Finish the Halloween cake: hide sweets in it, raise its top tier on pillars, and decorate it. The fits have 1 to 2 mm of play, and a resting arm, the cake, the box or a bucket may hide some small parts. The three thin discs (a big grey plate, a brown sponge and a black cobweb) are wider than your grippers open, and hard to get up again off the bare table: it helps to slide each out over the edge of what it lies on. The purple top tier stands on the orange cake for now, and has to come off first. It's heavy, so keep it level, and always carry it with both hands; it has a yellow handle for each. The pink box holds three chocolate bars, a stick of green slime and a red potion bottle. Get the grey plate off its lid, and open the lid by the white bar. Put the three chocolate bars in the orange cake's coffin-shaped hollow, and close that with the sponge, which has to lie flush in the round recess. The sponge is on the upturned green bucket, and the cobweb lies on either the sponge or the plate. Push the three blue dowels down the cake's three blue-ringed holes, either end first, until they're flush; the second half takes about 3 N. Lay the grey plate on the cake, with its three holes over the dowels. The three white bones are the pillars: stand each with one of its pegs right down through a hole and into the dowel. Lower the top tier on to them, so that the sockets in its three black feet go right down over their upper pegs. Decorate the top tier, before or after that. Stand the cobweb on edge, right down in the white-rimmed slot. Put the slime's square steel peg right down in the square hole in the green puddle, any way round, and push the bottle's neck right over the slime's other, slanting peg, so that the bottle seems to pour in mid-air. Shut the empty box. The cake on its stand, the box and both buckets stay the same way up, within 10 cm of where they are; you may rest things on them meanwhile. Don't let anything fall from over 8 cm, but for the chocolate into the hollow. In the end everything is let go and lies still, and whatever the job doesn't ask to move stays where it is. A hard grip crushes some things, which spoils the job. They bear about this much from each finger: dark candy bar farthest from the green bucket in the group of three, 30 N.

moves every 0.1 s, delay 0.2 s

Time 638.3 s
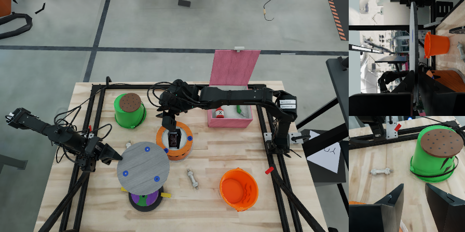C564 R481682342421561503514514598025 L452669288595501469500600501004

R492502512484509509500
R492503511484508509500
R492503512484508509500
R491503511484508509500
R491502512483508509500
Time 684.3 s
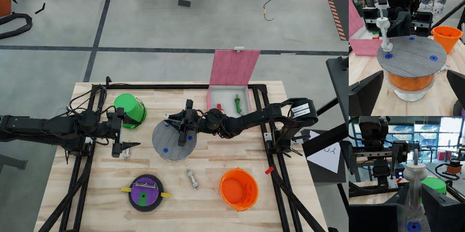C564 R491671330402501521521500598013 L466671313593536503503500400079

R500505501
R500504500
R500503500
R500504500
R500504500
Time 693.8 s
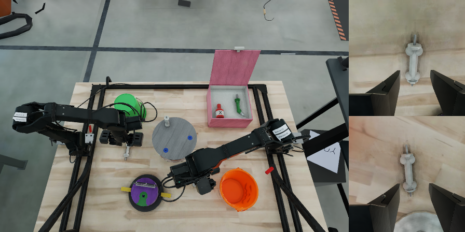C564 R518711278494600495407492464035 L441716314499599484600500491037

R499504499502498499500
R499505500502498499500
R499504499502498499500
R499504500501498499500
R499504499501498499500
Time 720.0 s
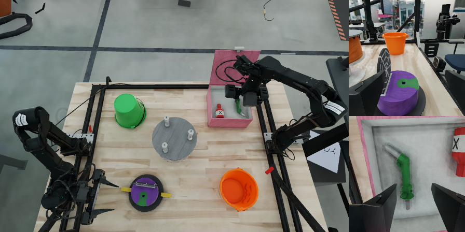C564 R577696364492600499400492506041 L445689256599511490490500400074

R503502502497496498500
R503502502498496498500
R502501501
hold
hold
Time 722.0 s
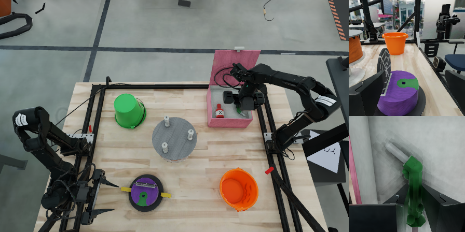C564 R578710364495600495400495502014 L445689256599511490490500400074

R500500500500500500487
R500494500
R500488499
R500485500
R500485500
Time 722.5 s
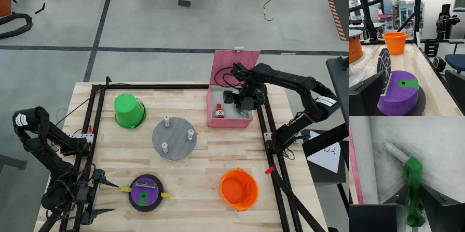C564 R578707364495600495400495502014 L445689256599511490490500400074

R500487500
R500487500
R500486500
R501485500
R501485500
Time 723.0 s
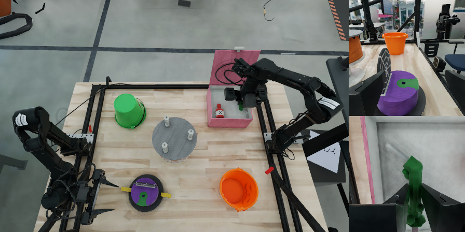C564 R578701364495600495400495502014 L445689256599511490490500400074

R500487501
R500493501
hold
hold
hold
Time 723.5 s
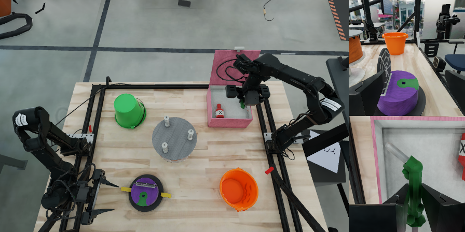C564 R578696364495600494400495502014 L445689256599511490490500400074

hold
R496498497503502501490
R492495494506503502490
R490494493507504502490
R493496495505503501490
R494496495504503501490
R494496495504502502490
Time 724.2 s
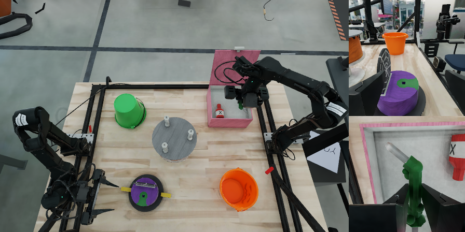C564 R575694361493600502401492506014 L445689256599511490490500400074

R494496495504502502490
R495497495504503502490
R495497496503502502490
R495498496503502501490
R498499497
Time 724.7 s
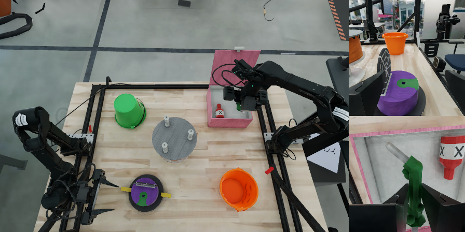C564 R572692359489599509401489510014 L445689256599511490490500400074

R498499498502501501490
R497498497
R496498497502501501490
R497498497
R498499497502501501490
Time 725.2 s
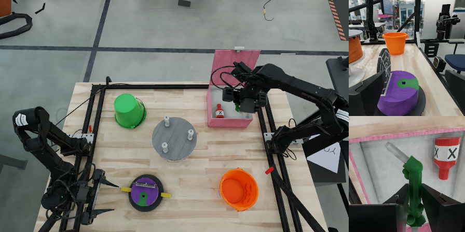C564 R570691358488598512402487511014 L445689256599511490490500400074

R497498497502502502490
R497498497
R497498497501501501490
R496498497502501501490
R496498496
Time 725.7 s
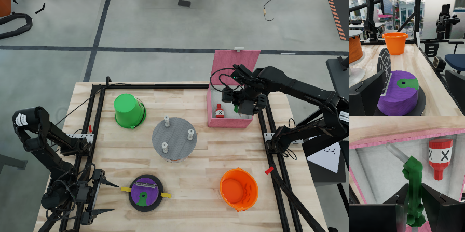C564 R569690356486598516402484513014 L445689256599511490490500400074

R497499496502501501490
R498499498
hold
hold
hold
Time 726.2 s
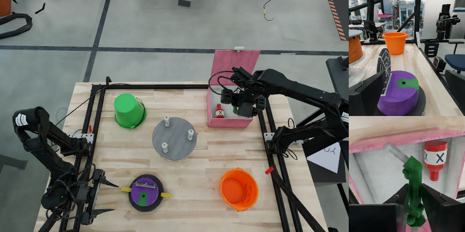C564 R568690355485597519402483514014 L445689256599511490490500400074

hold
R498499499500501501490
R495499498502502501490
R490498497504503501490
R485497495505504501490
R481496492506504503490
R476494489508505505490
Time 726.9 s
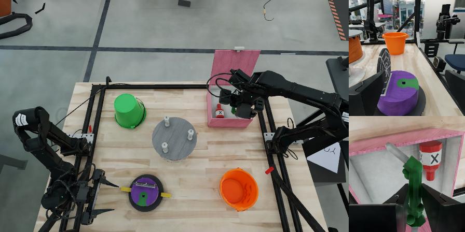C564 R564689354485596523403481516014 L445689256599511490490500400074

R472493486509506507490
R469490482509508509490
R467488477508508512490
R466487471507507514490
R467486466506507516490
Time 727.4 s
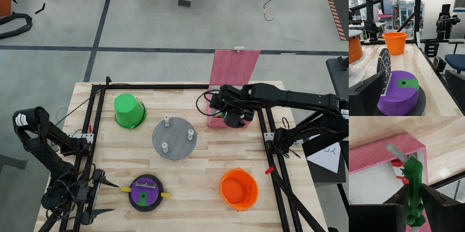C564 R550684346476589539409465523014 L445689256599511490490500400074

R468484462505507519490
R471483459502507521490
R474482455500506522490
R479483454498505521490
R483484453496504521490
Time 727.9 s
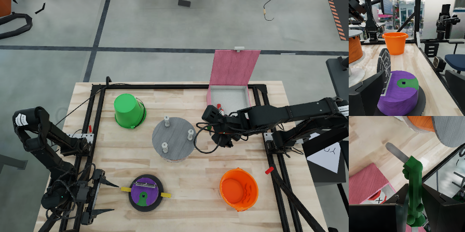C564 R535676326454574549429436529014 L445689256599511490490500400074

R488484455495503520490
R492485459494502518490
R495487464494501515490
R497489471494501512490
R499491478495501509490
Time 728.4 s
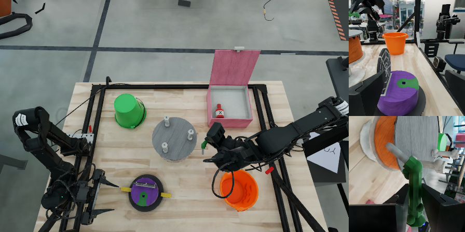C564 R530669304434560546454420538014 L445689256599511490490500400074

R500495487497501506490
R500499495
hold
hold
hold
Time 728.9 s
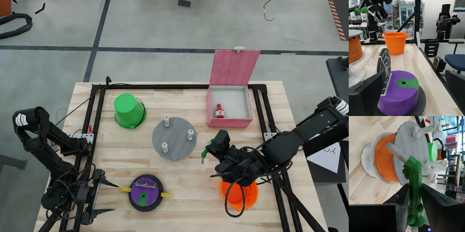C564 R530666298429555544462418543014 L445689256599511490490500400074

hold
R498500499
R494500496498500502490
R488500492497500504490
R482501488495500506490
R476500483494500508490
R471500480492501510490
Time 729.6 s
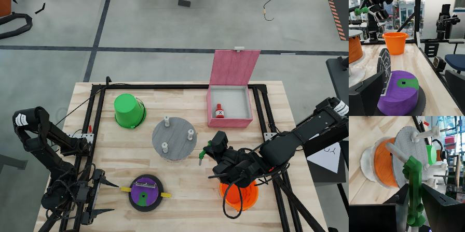C564 R526667296427553542466418545014 L445689256599511490490500400074

R468500478490501512490
R466501476489501513490
R465501475488501514490
R465501474488501515490
R465501474487500515490
